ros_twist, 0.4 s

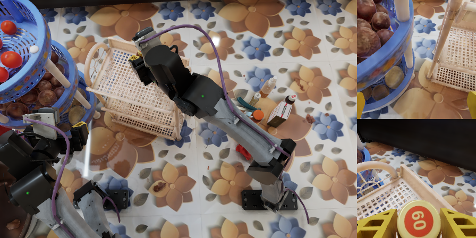R 365 125 400, 76 54 -37, 57 -82 -2, 36. L 194 353 305, 83 -3 -56, -2 -100 2, 93. Camera -26 23 987, 33 0 -94, 0 -100 0

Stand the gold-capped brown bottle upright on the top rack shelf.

right_twist: {linear: {x: 0.001, y: 0.000, z: 0.000}, angular: {x: -0.01, y: 0.00, z: -0.01}}
right_gripper: {position: 0.031}
left_twist: {linear: {x: 0.000, y: 0.000, z: 0.000}, angular: {x: 0.00, y: 0.00, z: 0.00}}
left_gripper: {position: 0.093}
